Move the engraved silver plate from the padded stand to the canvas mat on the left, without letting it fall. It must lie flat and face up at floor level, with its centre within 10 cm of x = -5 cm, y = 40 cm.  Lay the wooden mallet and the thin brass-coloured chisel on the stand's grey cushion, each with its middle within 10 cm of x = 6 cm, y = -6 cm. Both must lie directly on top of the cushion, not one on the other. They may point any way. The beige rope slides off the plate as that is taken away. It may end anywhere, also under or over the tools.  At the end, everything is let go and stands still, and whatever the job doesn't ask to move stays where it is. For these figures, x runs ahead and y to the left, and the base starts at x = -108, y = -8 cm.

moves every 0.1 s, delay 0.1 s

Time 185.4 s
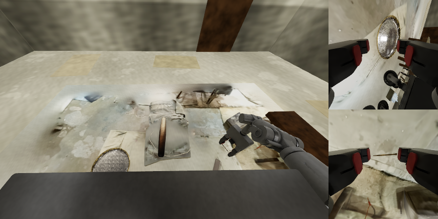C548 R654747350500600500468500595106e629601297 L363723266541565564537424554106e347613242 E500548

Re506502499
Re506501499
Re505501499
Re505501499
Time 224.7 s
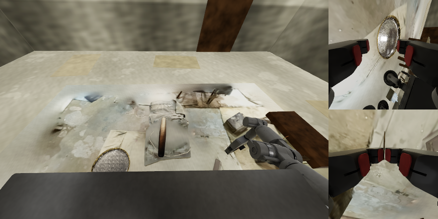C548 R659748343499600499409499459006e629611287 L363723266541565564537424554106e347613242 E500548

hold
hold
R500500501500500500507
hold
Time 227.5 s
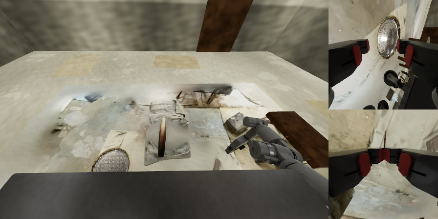C548 R659748344499600499409499459004e630611288 L363723266541565564537424554106e347613242 E500548

R500500500500500500507
R500500500500500500507
R500501499500500500507
R500500500500500500507
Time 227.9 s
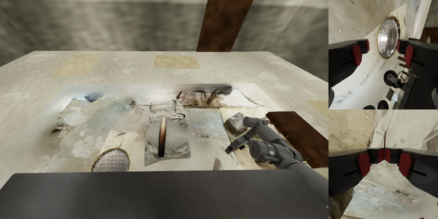C548 R659748344499600499409499459004e630611288 L363723266541565564537424554106e347613242 E500548

R500500501500500500505
R500501500500500500505
hold
hold
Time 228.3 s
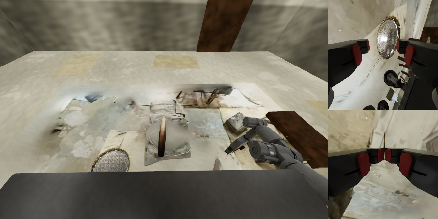C548 R659748343499600499409499459008e630611287 L363723266541565564537424554106e347613242 E500548

hold
hold
hold
hold
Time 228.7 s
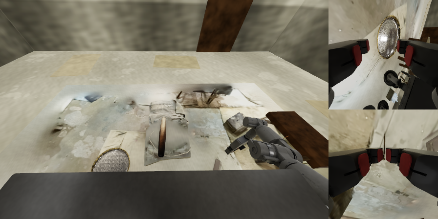C548 R659748343499600499409499459014e630611287 L363723266541565564537424554106e347613242 E500548

hold
R500500500500500500507
R500500500500500500507
R500500500500500500507
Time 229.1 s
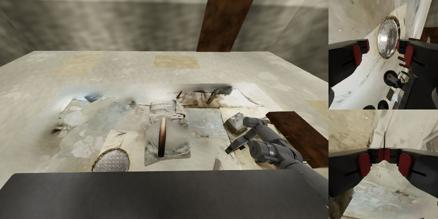C548 R659748343499600499409499459004e630611287 L363723266541565564537424554106e347613242 E500548

R500500500500500500507
R500500500500500500507
R500500500500500500505
R500500502
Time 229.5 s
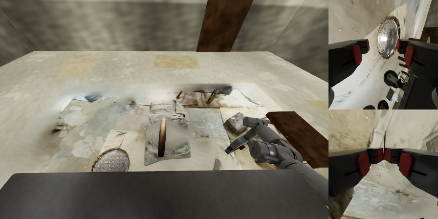C548 R659748343499600499409499459010e630610288 L363723266541565564537424554106e347613242 E500548

R500501504
R500501503
R500500504
R499501503
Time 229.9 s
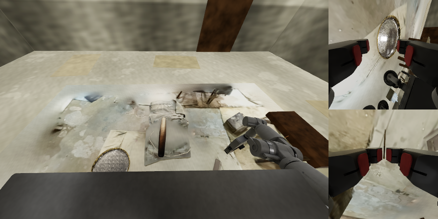C548 R659749344499600499409499459015e630609289 L363723266541565564537424554106e347613242 E500548

R499501502500500500495e500499501
R500502501500500500506
R500502500500500500505
R500501500500500500505
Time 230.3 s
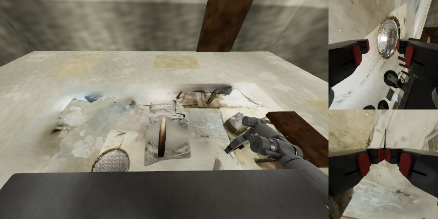C548 R659749345499600499409499459003e630608291 L363723266541565564537424554106e347613242 E500548

R501501500500500500505
R500500500500500500505
R500500500500500500505e500503496
hold
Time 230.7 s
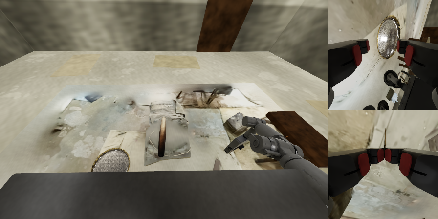C548 R659749345499600499409499459008e630607291 L363723266541565564537424554106e347613242 E500548

hold
hold
R500500500500500500505
R500500500500500500505
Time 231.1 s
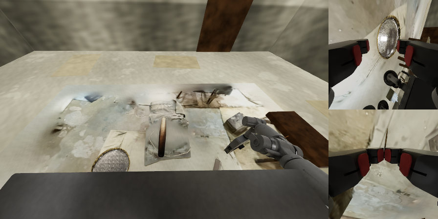C548 R659749345499600499409499459003e630608291 L363723266541565564537424554106e347613242 E500548

hold
hold
hold
hold
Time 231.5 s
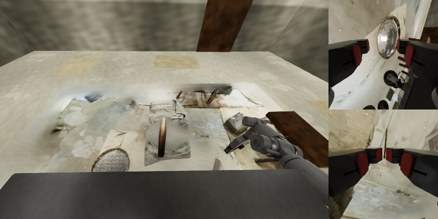C548 R659749345499600499409499459010e630608291 L363723266541565564537424554106e347613242 E500548

hold
R500501500500500500505
R500501500500500500505
R500500501500500500505
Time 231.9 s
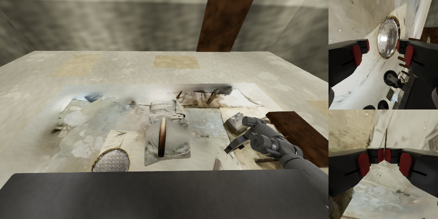C548 R659749345499600499409499459003e630608291 L363723266541565564537424554106e347613242 E500548

R500500500500500500505
R500500500501500500505e500502496
R500501500500500500505
R498501501500500500505
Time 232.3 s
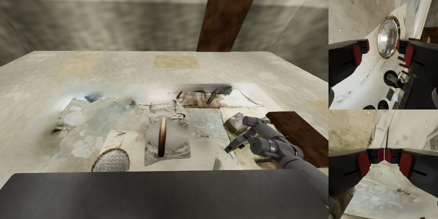C548 R659749345499600499409499459003e630608290 L363723266541565564537424554106e347613242 E500548

R501500501500500500505e499505497
R501501499500500500505
R501500499500500499505
R500499500500499500505
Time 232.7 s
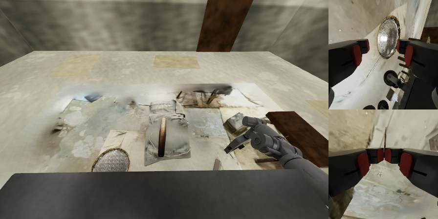C548 R659749345500600499409500459003e629608291 L363723266541565564537424554106e347613242 E500548

R499498501500499500505e504494501
R499498502500500500505
R497499503
hold
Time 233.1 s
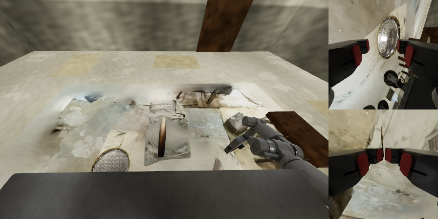C548 R658749345499600499409499458007e630607291 L363723266541565564537424554106e347613242 E500548

R501502498
R501502498
hold
hold
